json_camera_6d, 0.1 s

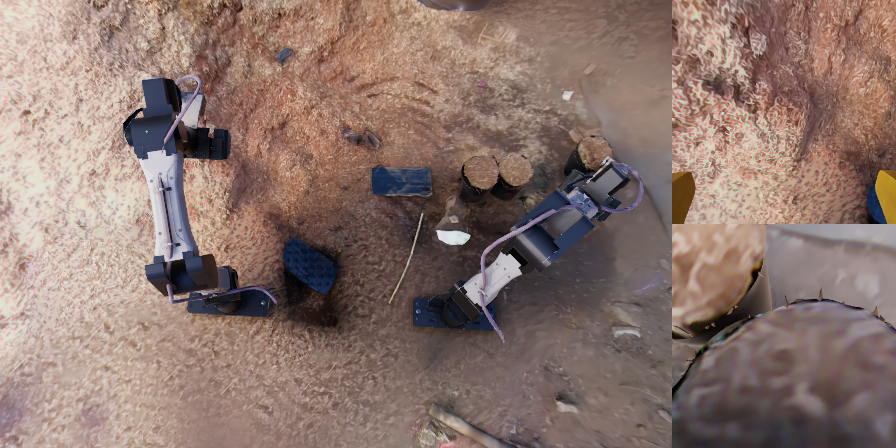R 656 -82 1267, 51 -19 84, 71 64 -29, 79. L -296 -173 1058, 4 -10 99, 100 6 -4, 94. Camera 1227, 0 -37 -93
{"right": {"position": [0.656, -0.082, 1.267], "rotation": [0.477, -0.748, -0.462, 0.713, 0.637, -0.294], "gripper": 0.079}, "left": {"position": [-0.296, -0.173, 1.058], "rotation": [0.060, -0.993, -0.098, 0.997, 0.064, -0.037], "gripper": 0.094}}

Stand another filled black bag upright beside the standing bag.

{"right": {"position": [0.658, -0.080, 1.274], "rotation": [0.490, -0.746, -0.452, 0.689, 0.649, -0.324], "gripper": 0.072}, "left": {"position": [-0.296, -0.173, 1.058], "rotation": [0.059, -0.993, -0.100, 0.997, 0.063, -0.037], "gripper": 0.094}}
